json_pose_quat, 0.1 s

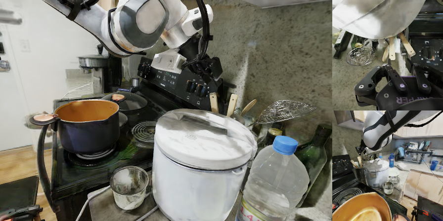R 743 -56 343, 71 -12 -69, 8 99 -8, 44. Camera 346 -405 442, 51 77 -39, 85 -52 9
{"arm": {"position": [0.743, -0.056, 0.343], "rotation": [0.390, 0.023, 0.919, -0.055], "gripper": 0.044}}

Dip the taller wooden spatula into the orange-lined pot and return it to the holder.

{"arm": {"position": [0.758, -0.063, 0.343], "rotation": [0.401, 0.026, 0.914, -0.059]}}
